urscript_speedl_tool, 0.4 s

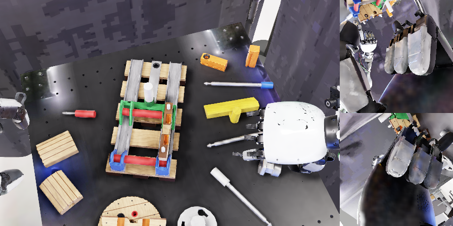R 179 649 274, -14 97 -22, 98 11 -17, 50, tips 31 108 73, 32 33 80, 25 75 6, 39 75 -6, 52 74 -22. L -215 516 234, 61 77 19, 4 -27 96, 57, tips 22 -109 71, 20 -27 74, 23 -72 9, 39 -70 -3, 56 -67 -12. Camera 698, 0 87 49, 100 0 0

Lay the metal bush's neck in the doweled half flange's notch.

speedl(in_tool([0.001, 0.003, 0.004, 0.00, 0.00, 0.00]), a=5) # right
rq_move(102) # right
set_thumb([0.000, 0.000, 0.000]) # right
set_index([0.000, 0.000, 0.000]) # right
set_middle([0.000, 0.000, 0.000]) # right
set_ring([0.000, 0.000, 0.000]) # right
set_little([0.000, 0.000, 0.000]) # right
speedl(in_tool([0.000, 0.000, 0.000, 0.00, 0.00, 0.00]), a=5) # left
rq_move(84) # left
set_thumb([0.000, 0.000, 0.000]) # left
set_index([0.000, 0.000, 0.000]) # left
set_middle([0.000, 0.000, 0.000]) # left
set_ring([0.000, 0.000, 0.000]) # left
set_little([0.000, 0.000, 0.000]) # left
